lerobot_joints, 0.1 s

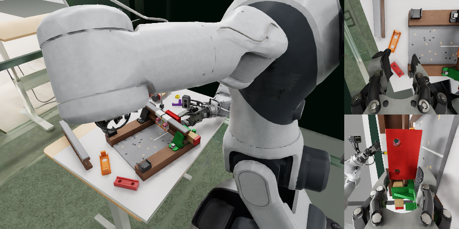R joints -39 -51 -30 -83 37 -51 -23, 289 -13 79, 50 86 -3, -2 -2 -100, 53. L joints -39 -17 58 -126 -9 29 -25, 392 286 216, 48 -13 -87, -25 -97 0, 37. Camera -114 660 698, 44 -67 -60, -83 -55 0
{"right_j1.pos": -39.1, "right_j2.pos": -50.8, "right_j3.pos": -30.2, "right_j4.pos": -83.3, "right_j5.pos": 37.3, "right_j6.pos": -51.0, "right_j7.pos": -23.2, "right_grip.pos": 44, "left_j1.pos": -39.4, "left_j2.pos": -16.6, "left_j3.pos": 58.1, "left_j4.pos": -125.5, "left_j5.pos": -9.2, "left_j6.pos": 29.1, "left_j7.pos": -25.3, "left_grip.pos": 30}

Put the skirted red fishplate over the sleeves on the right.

{"right_j1.pos": -39.1, "right_j2.pos": -51.0, "right_j3.pos": -29.9, "right_j4.pos": -83.2, "right_j5.pos": 37.2, "right_j6.pos": -51.0, "right_j7.pos": -23.4, "right_grip.pos": 10, "left_j1.pos": -39.4, "left_j2.pos": -16.6, "left_j3.pos": 58.1, "left_j4.pos": -125.5, "left_j5.pos": -9.2, "left_j6.pos": 29.1, "left_j7.pos": -25.3, "left_grip.pos": 31}
